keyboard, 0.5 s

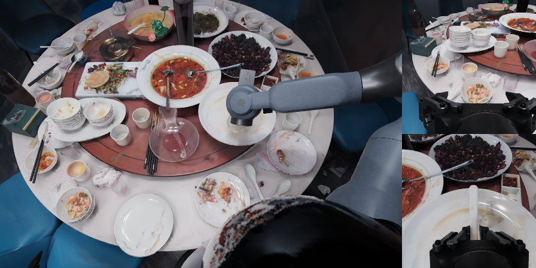R 148 691 542, 12 77 63, 98 -1 -17, 16. L -452 635 21, -4 57 82, 100 1 4, 103. Camera 886, 0 87 49, 100 0 0

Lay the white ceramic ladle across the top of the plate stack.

R> a82 r72 s56 q25 x16
